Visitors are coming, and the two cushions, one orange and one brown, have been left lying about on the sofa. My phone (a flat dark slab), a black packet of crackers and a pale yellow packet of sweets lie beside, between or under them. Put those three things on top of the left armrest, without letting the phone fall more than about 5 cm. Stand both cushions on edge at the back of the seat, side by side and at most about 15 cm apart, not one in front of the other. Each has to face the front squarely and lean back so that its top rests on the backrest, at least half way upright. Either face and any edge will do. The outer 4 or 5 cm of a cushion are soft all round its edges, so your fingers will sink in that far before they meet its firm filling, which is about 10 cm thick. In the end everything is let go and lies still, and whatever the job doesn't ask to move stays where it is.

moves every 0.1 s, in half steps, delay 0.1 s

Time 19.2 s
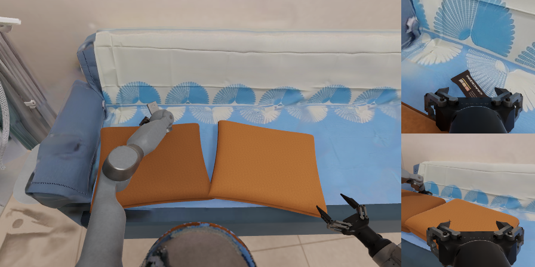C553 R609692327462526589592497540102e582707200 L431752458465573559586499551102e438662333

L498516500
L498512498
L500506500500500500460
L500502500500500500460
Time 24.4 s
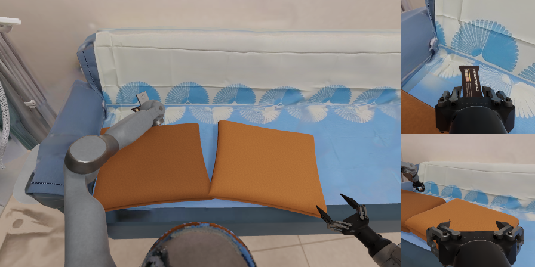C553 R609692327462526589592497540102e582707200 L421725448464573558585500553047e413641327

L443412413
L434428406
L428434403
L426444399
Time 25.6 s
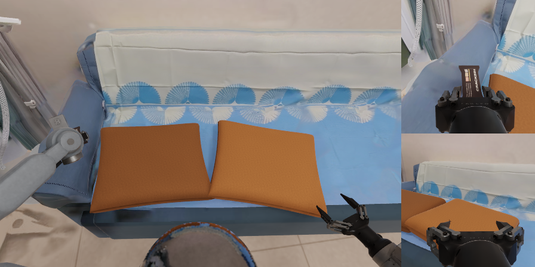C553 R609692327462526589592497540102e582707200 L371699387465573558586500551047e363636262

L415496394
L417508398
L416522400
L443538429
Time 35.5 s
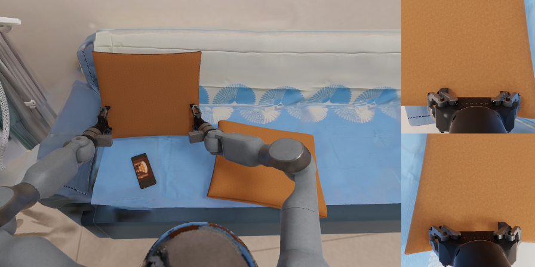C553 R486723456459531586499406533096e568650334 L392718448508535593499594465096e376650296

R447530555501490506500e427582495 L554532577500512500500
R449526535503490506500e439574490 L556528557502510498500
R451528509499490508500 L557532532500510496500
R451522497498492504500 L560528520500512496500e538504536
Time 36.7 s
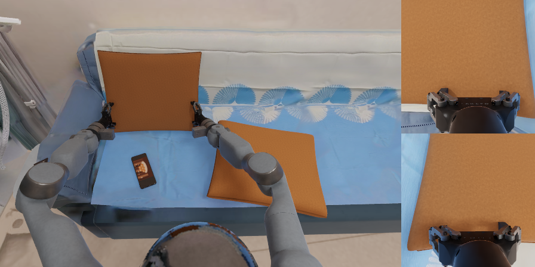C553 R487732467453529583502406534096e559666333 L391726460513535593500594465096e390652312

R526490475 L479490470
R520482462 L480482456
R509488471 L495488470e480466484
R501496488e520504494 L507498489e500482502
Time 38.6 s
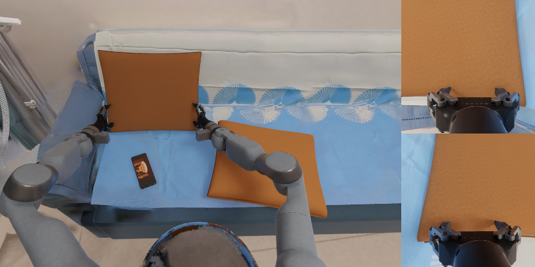C553 R490730461452529583502406534096e569664332 L388724454513535593500594465096e386647308

hold
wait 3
R510486479 L504488480
R518472456 L510476459
R543450427496500500500 L536466438496502498500
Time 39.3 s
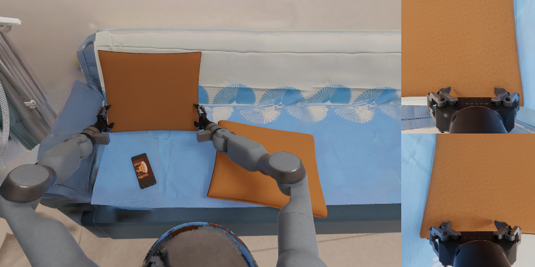C553 R494728458454530584502406534096e578660330 L388722450512535593499594465096e383644305

R561442407490500501500 L565466427490506499500
R583442403484502500500e635446442 L593470424485510495500
R585448405482502500500e626456431 L599472426483508496500
R590450411480502502500 L606478429480510496500
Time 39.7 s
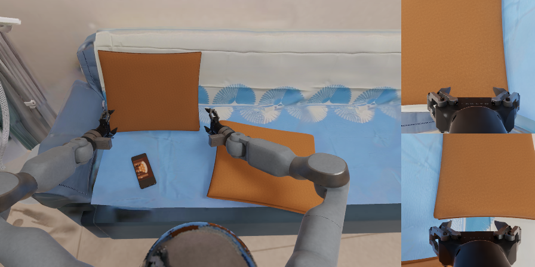C553 R509721441456538582501410543096e598651322 L400718437515543589499590457096e376635296

R594456414478504500500 L612480433477512494500
R603462419478506498500 L608482439477510494500
R602468417476504498500e581472408 L606486439475510494500
R607474421474506499500e575484404 L609488441473512495500
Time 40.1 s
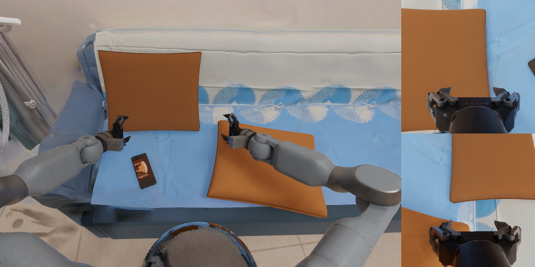C553 R530715424460553575502419558096e618642306 L420717424522557579499581441096e374628291

R609472425474508501500 L611484445473514495500
R607476427474506499500 L613484447473514495500
R611480429474506499500 L611488449472512497500
R613488428474508499500e538500416 L611492449472512497500
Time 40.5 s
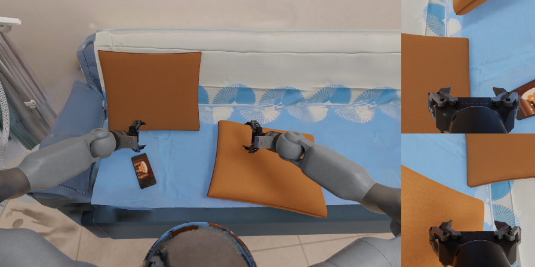C553 R556712405464570562505435576096e631639286 L445717410531574560496564423096e378622294

R616492430474510499500e530508421 L610490451473512495500e530484537
R614496430474508499500 L608494451473512495500e534490539
R616500432474508499500 L610498451473512495500
R620502438476508498500 L606502451474512497500
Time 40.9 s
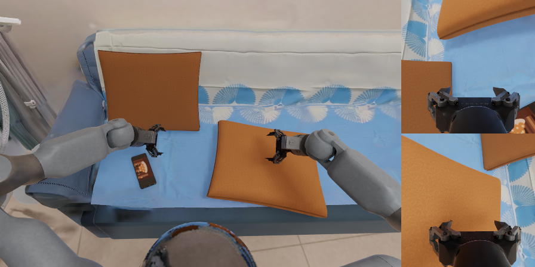C553 R580713388468582547508453588096e636639271 L468717399539583540491547412096e385619303

R620508436478508496500 L604502453476510496500
R622516436478508496500 L604504455478510498500
R618520434480508498500 L606506453478510498500
R620526436482508498500e506516457 L606508453482508498500
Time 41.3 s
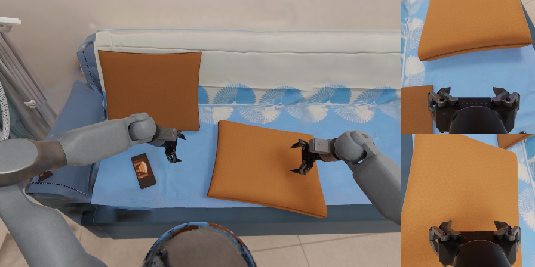C553 R600715375471589535510467594096e638640262 L487718390542588524486532406096e395617312

R620532434482508500500 L604512453484506498500e551518543
R616544434488506499500 L600518454488504497500e548522539
R616550434492504499500 L598520456492504497500
R585552447494504501500 L575524464
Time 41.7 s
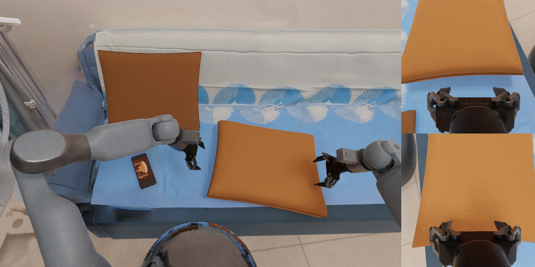C553 R627723360473593526513477596096e639642253 L510722380544589512483522404096e406620321

R559552464 L554528473
R524532482 L525518485
R509512491 L509504491
L500496500
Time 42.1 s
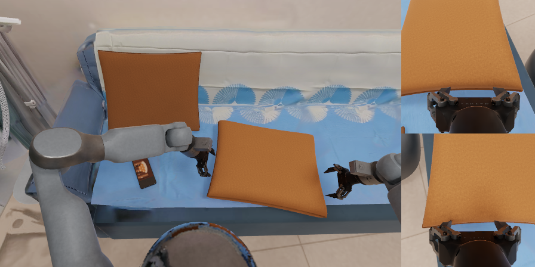C553 R634730356474593525515478596096e639642250 L517726376545589511482521404096e411623324

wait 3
R496508502 L506506501
R492516505 L510512503
R487530507 L520528502
R481538510 L524536504
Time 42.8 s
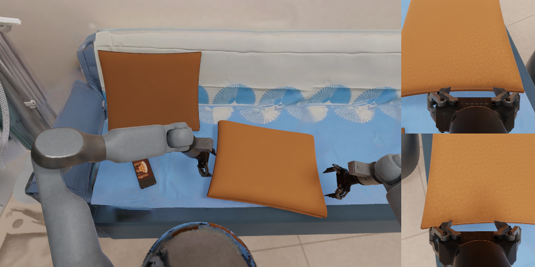C553 R633731357473593526515478596096e639642251 L518727377545589512482522404096e412623325

R481542508 L528540501e536512519
R480542506 L526540503e536510517
R480542506 L522542502
R481542508 L522542502
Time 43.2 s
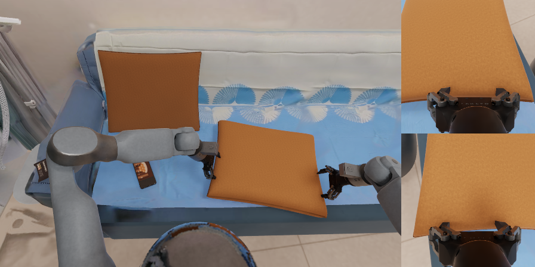C553 R629740359473593526515477596096e639642255 L524735377545589512482522404096e419627329

R473526507 L532526497
R462510504 L538512496
R454500505 L542504496
R454498507 L540504494
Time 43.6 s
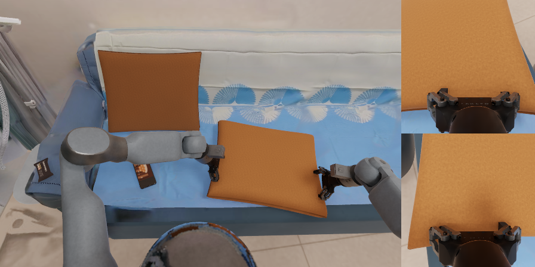C553 R624743360474593525516478596096e639642257 L531738377544589512482522404096e424629331

R456496506 L539504490
R446494507502494502500 L547500485
R447474509502492504500 L545476484
R449452509503492506500 L542452480499506494500
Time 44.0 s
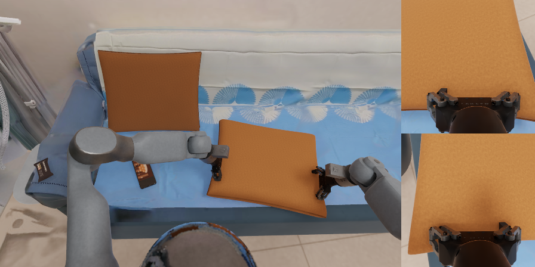C553 R624743361478594526517478596096e639642256 L531740379541590513484522404096e427629332

R446422525509490505500 L537418492505504493500
R444398548517490504500 L535392507511504493500
R437400573524488504500 L527392527519504490500
R430412587528486503500 L522406540523504490500
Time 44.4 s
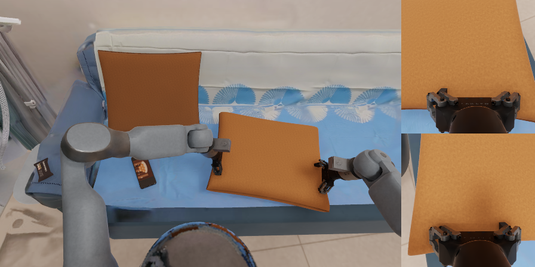C553 R623731365479593531517473595096e639642255 L530727383540590519485527405096e426623330

R425432596530486501500 L515428549527502491500e497458486
R422442604532484499500 L514440555529502493500e501464488
R418460601530484499500e494518545 L511460553527502493500
R418468601530484501500e493522547 L511470553529504493500
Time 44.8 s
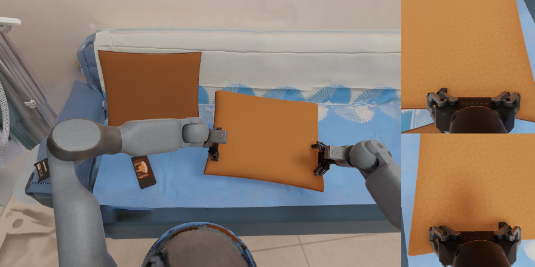C553 R619719384481585549513453587096e639642259 L526715397539583539489546412096e423616327

R417486595528484503500 L515480549529504493500
R421490592528484501500 L516490545527504493500
R419492592528484499500 L517494547527504493500
R419494592530484499500 L517498549527502493500
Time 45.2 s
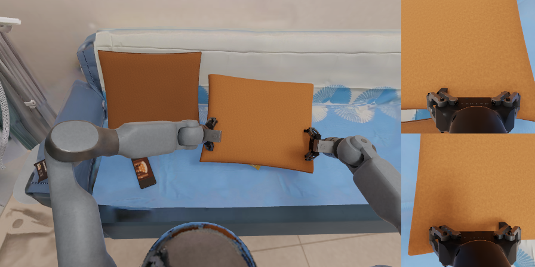C553 R614716404482574565508435576096e637645267 L520712413538572558492565424096e421619327

R417500593530484499500 L517504551527502493500
R417504593528484501500 L517508553527504493500e518532514
R415506595528484501500e473548567 L518512559527504493500e524540516
R417508599528486499500e465558570 L520514562528502495500
